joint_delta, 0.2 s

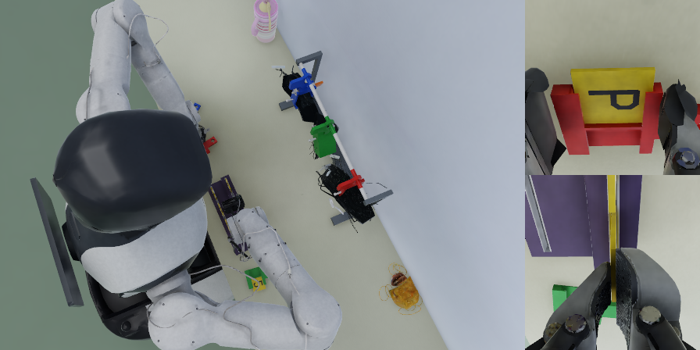R joints 9 -62 -38 -125 -17 12 62, 212 -98 84, 0 1 -100, 100 2 0, 2. L joints 3 -21 53 -125 -128 1 43, 154 306 12, -1 0 -100, 98 18 0, 60. Camera 193 -221 1330, 11 23 -97, 92 -40 1

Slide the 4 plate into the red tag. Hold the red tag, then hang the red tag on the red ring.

R500500500500499500500498 L500500500500500500499459
